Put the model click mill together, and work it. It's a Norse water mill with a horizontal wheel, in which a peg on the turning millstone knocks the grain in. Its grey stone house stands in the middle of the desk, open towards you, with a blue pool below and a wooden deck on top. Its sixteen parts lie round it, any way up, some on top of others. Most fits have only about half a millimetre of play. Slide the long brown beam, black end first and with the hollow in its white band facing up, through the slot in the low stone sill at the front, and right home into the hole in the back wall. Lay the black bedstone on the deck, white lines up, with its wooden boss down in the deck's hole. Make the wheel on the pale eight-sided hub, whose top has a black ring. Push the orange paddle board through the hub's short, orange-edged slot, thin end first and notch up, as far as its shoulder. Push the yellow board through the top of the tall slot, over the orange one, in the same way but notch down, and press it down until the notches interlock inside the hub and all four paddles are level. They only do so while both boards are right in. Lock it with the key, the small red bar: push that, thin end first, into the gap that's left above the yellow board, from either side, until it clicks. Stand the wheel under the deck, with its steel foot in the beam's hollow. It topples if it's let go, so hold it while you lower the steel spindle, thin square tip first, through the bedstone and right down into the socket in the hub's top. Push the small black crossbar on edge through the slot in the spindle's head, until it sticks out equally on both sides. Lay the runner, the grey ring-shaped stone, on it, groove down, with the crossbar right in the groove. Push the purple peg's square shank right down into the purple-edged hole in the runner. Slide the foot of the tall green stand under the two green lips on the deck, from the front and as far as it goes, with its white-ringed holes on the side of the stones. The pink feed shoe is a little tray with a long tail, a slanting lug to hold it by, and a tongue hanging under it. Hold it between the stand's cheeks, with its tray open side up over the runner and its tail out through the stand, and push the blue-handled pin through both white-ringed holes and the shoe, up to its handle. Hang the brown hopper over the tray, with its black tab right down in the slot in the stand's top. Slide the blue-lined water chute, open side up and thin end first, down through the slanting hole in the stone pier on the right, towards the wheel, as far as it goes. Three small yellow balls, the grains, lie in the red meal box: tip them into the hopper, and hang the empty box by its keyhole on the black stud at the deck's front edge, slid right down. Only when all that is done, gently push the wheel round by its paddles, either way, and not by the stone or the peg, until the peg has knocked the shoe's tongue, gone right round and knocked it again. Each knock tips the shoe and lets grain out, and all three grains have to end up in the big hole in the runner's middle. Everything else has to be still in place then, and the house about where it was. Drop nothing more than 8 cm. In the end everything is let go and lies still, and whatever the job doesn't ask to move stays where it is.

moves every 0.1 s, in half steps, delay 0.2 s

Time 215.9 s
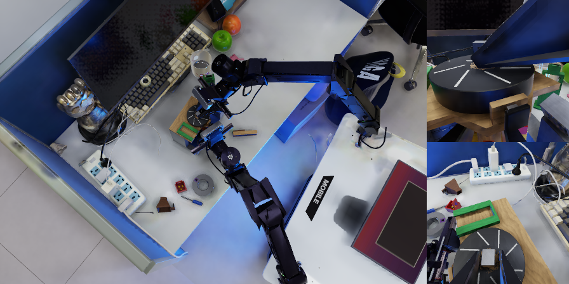C574 R481795357432552448440501580021 L482809358440497580580501560026

R516484509
R532474521
R538466529
R537462528
R522476517 L500500500501500499514
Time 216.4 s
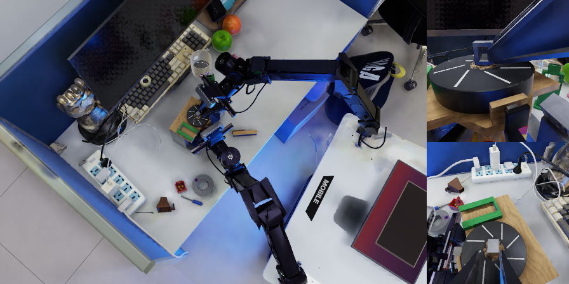C574 R485793358432552448440502580021 L482809358440497580580502560026

R509488502 L500500500501500499512
R503496494 L500494500503500500508
R501494496 L503494503
R501494496 L503494503
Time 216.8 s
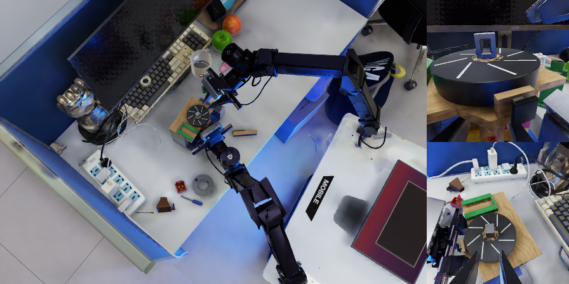C574 R488789363432552449441501580021 L481810358440499580580501560036

R501494499 L503494503
R501494499 L515494487
R500496500 L527492470
L531490460
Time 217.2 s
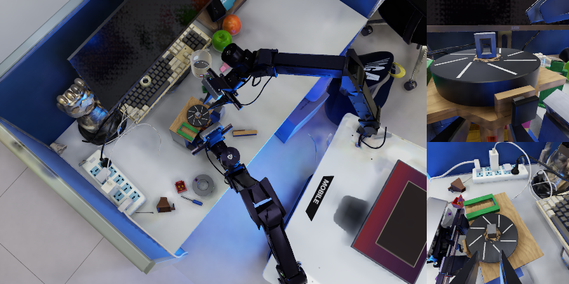C574 R489789362432551448440502580021 L482811357440499580580501560036

L525468461510498507500
L519434464519496512500
L521432462520496513500
R515514519500508497500 L513420453517496508500
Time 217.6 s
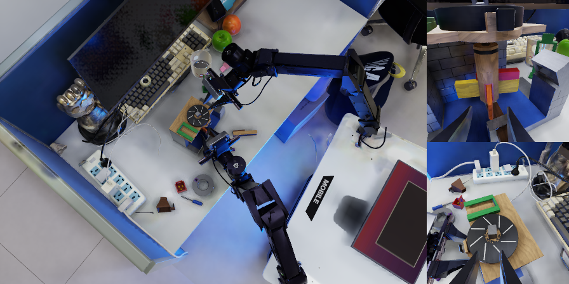C574 R489789362432551447440501580021 L489818349442509581581503558036

R529528537501514493500 L506406446516494503500
R531530547503518494500 L500402449516494503500
R526534545504522493500 L498410449510494501500
R523540546504524493500 L497410446506494497500
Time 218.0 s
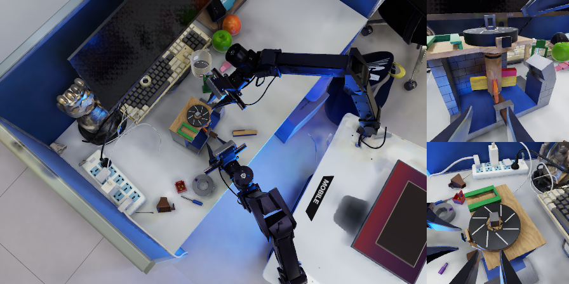C574 R493792365431553450442503582021 L493812340441509581581503559036

R520540537504524493500 L496408451506494497500
R519540539505526491500 L498414449504494496500
R518538540505528491500 L497418446503494494500
R518536540505526491500 L496418448501494496500
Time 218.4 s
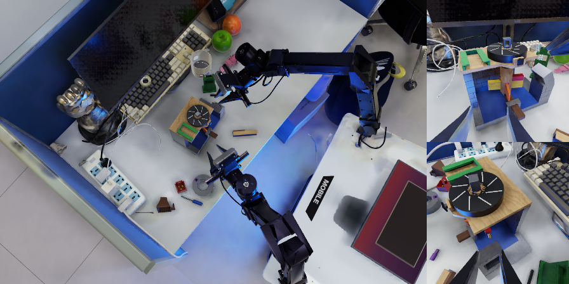C574 R498800372428557461454504589021 L494802329440515578580502561036

R519538539505526491500 L496418451500492494500
R519540539505528491500 L498418449498492493500
R519538539504528493500 L496418448500492494500
R519542542504528493500 L495418449500494494500
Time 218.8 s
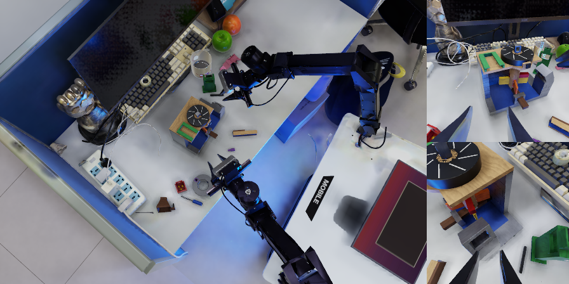C574 R503807378427563473468504595021 L495792318439525575578500563036

R522544544505528491500 L496418448500494494500
R520546543505526491500 L496418451500494494500
R515550540504524493500 L498418449498494496500
R509554541504520493500 L498418449500494497500
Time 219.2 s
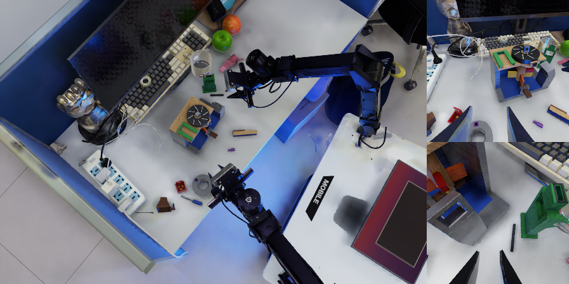C574 R507815385428568486483503599021 L496783308439536571576499565036

R509558538504518493500 L498422452500494500500
R507542525503514494500 L496438469
R501520514501508499500 L495442476504498504500
R500508508 L493438478506498505500
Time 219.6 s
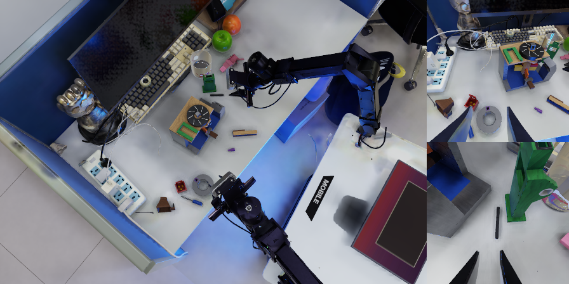C574 R510824390430571494494501600021 L497775298440545566574499568036

R502508507 L493432480509496508500
R503510506 L494440483509496508500
R502508504 L492444488509498508500
R500508506 L491446489510498509500
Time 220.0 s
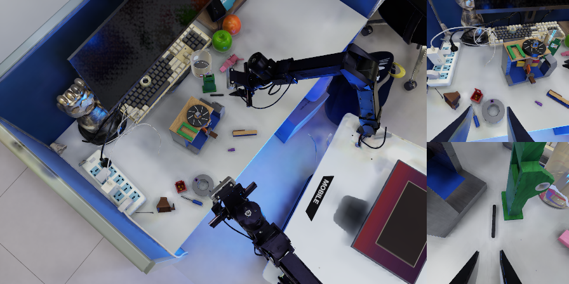C574 R510825391429570496495501600021 L497771293441549564573498568036

R500508506 L491446492509498511500
R502504504 L491444492509498511500
L491444492511498512500
L493446493512498511500
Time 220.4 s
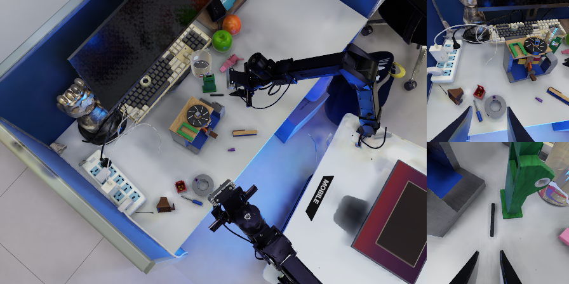C574 R510826391430571496496501600021 L497769290442551563573498568036

L491450498512498511500
L490454502511498512500
L489456503512498514500
L489454503512496514500
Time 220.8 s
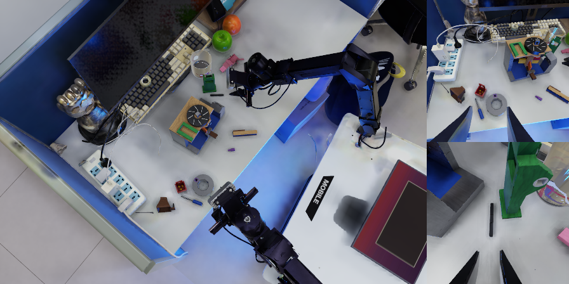C574 R510826392430571497496501600021 L498768289442552563573498568036

L489454506512498514500
L487454505512496514500
L492464503510498509500
L494478500507498507500
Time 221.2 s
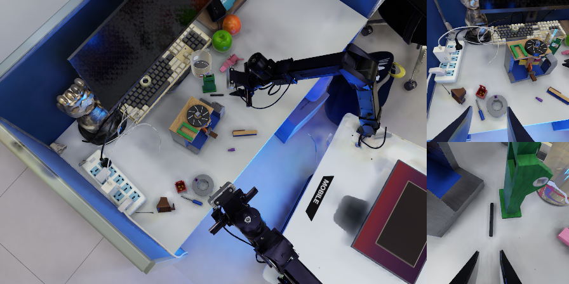C574 R510826392430571497496501600021 L497766289441550563573498569036

L499488501
L499494501
hold
hold
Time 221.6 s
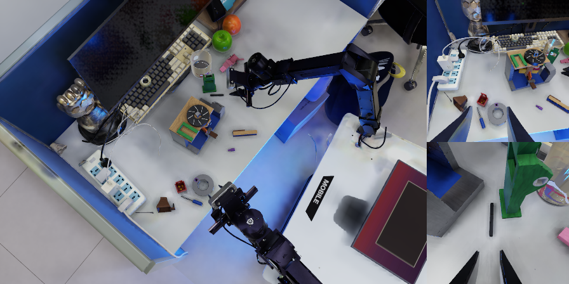C574 R510826392430571497496501600021 L496762289439545565572498569036

R486510495
R476518491
R474518490500502500500
R479514497
R480512501
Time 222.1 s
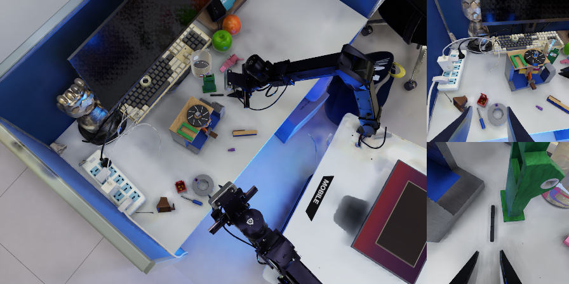C574 R508828391430571497497501600021 L496762289439545565572498569036

R484512499
R486510498
R487506496
R489506498
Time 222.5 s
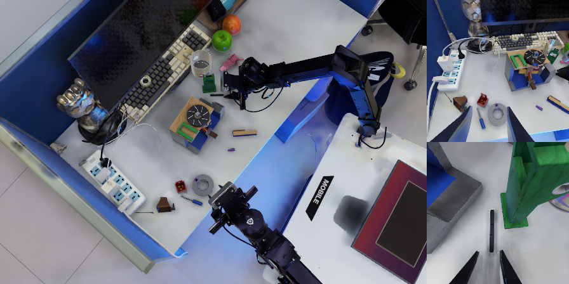C574 R505831391430571498498501600021 L496762289439545565572498569036

R486508498
R487510499
R491506498
R494500497
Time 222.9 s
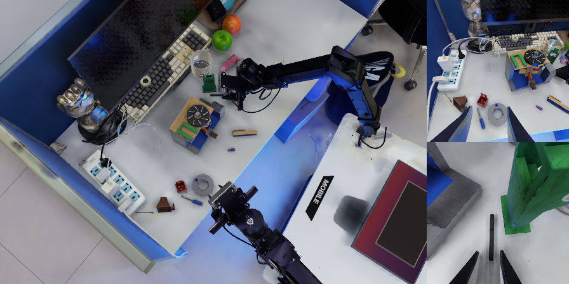C574 R503833391430571498498501600021 L496762289439545565572498569036

R496498499500500500479
R497500497500500500479
R499502499500500500492
hold
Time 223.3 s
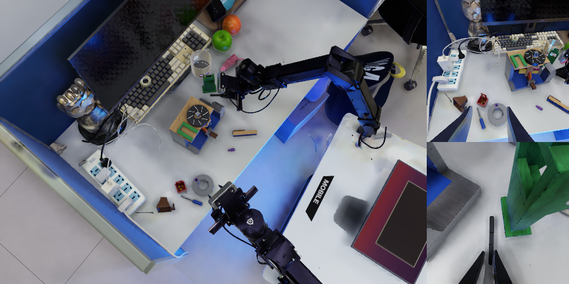C574 R502833391430571498498501600007 L496762289439545565572498569036

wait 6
R503484497 L511512526502514504495
R504468496 L524524551505526507495
R504464496 L527524554505528507500
R518450489506490500496 L527518554506532508494
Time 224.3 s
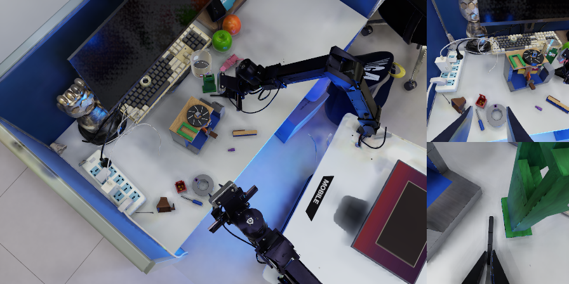C574 R502832390430572498498501600004 L497764292441544568575499566034

R536442481510478498496 L527518557508536512494
R528458485507482498496 L520512540506528508500
R534468480507476498496 L517510537508528510494
R549468469511468497496 L521514546509534511495
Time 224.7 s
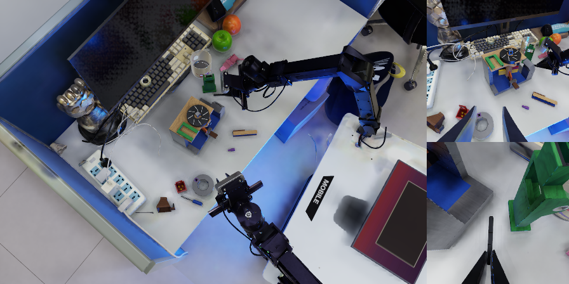C574 R506824388431572495491498600004 L502769301454539579586500550027

R552456464513460498496 L525522553508542512495
R549458464513458498496 L528518552509544514500
R551464465514458496496 L528516552509544514500
R549466464514458496496 L529514551509544514500
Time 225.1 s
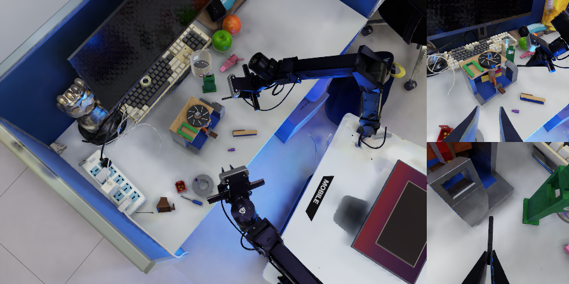C574 R514817383434574487472492596004 L505774310470533590595503530021

R546464461514458496496 L531514549509544514500
R543464458513456495496 L532514551511544515500
R538458456511456497496 L532514554511544515500
R536454457513458498496 L532516554511544515500
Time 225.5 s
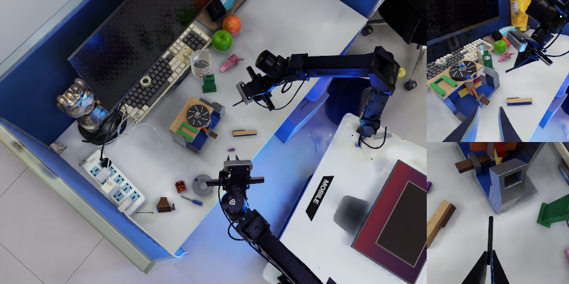C574 R522811377441578478449486585004 L510779319493528596600509504020

R532452456513458498496 L534516555512546514500
R526450456513458495496 L535520556512546514500
R519450455510460495496 L537520561511540512500
R514458458508466497496 L537518558508530510500
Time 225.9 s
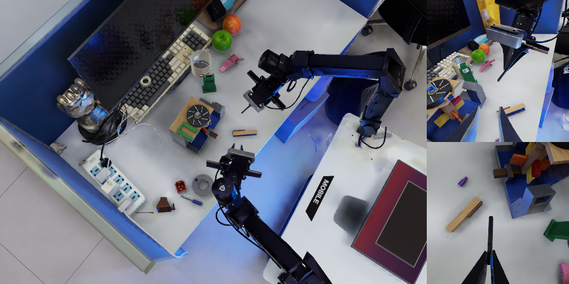C574 R527803369450581471429480567004 L515783330518523596596517478020

R511468467507474495496 L531514549506524508500
R510484480504484496496 L520508529504516504500
R506484484504486496496 L509502511501508501500
R502480483504486496496 L504496501
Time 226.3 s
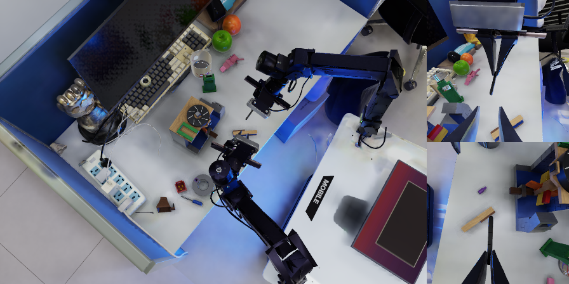C574 R528795363457584466417478551004 L520788340533521592590523462020

R502476480503486497496 L504496501
R505482486503490497496 L504500498
R505486488503492497496 L504500498
R504488490503492497496 L504500498
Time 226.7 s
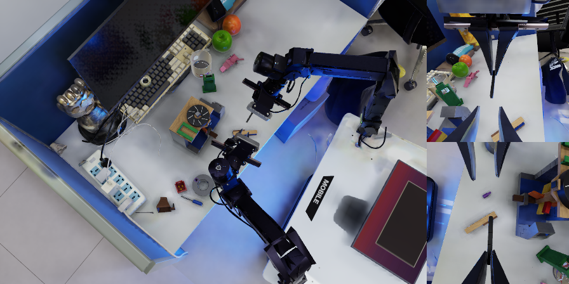C574 R528791360461585465413478544004 L520788341534520592589524461020

R504488490501492499496
R504488490501492499496
R504488490501492499496
R505492494
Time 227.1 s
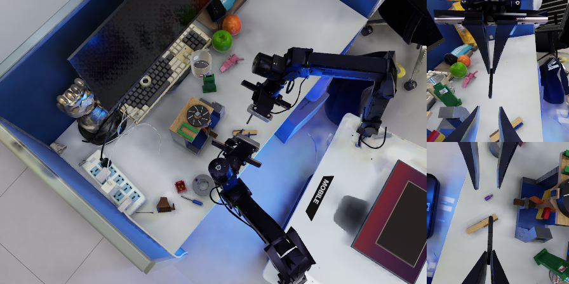C574 R527789358463586465411477540004 L521788341535520591589523460020

R506496497
R506498500
R504500498
R504500498
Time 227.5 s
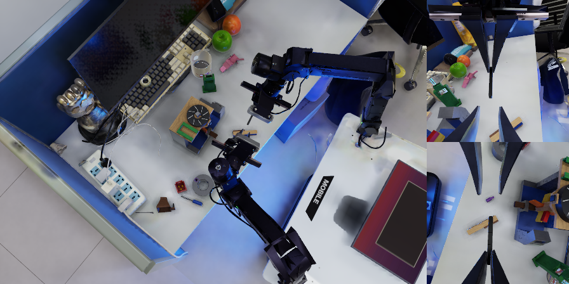C574 R527787357464586464410477538004 L521788341536520591589523460020

R504498498
R504500498
R503498500
hold
hold
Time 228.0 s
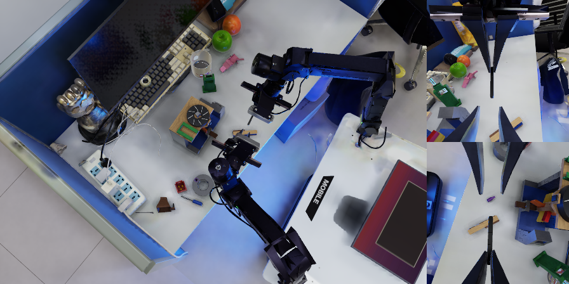C574 R528788357464586464410478537004 L521788341536520591589523460020

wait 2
L506506514501498499500
L511510526500496497500
L507512528500494497500
L501508523499494499500
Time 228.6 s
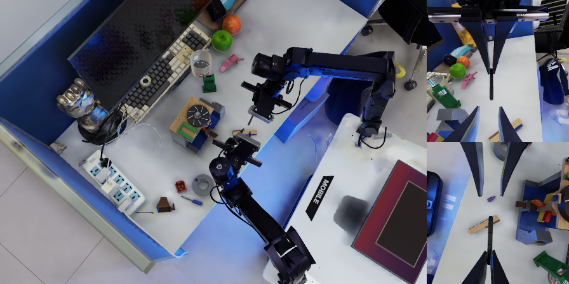C574 R528788357464586464410478537004 L522788342536520591589523460020

L500504521
L501504520
L501506517
L498504514
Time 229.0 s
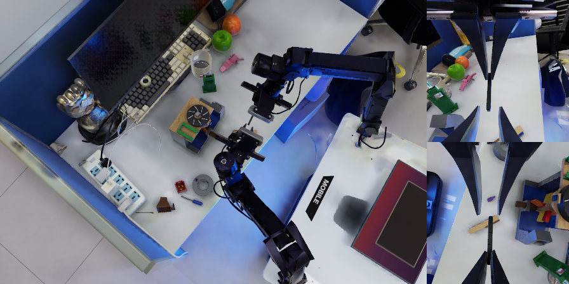C574 R528788357464586464410478537004 L524789346535520591589522461020

L498504514
L499504516
L501506514
L498504509
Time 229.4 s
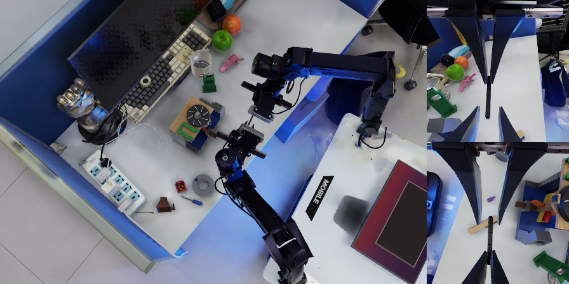C574 R528787357464586464410478537004 L525790349535520591589522461020

L495502506
L493500505501496499480
L494502503501496499480
L496504502500498500493
